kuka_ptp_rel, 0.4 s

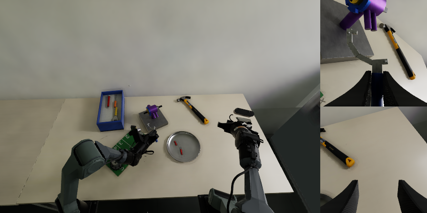R joints -20 60 -45 0 31 0, 288 -420 265, 71 -28 -65, -37 -93 -1, 47. L joints -52 120 -48 -28 -49 -37, 360 -33 107, 81 -47 -34, -10 -70 71, 12. Camera -111 -55 895, 64 -2 -77, -4 -100 0

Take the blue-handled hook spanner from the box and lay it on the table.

R: GRIP(46.5)
L: PTP_REL {A1 -1.88, A2 -2.97, A3 0.07, A4 -5.27, A5 8.67, A6 19.32}
L: GRIP(0.0)
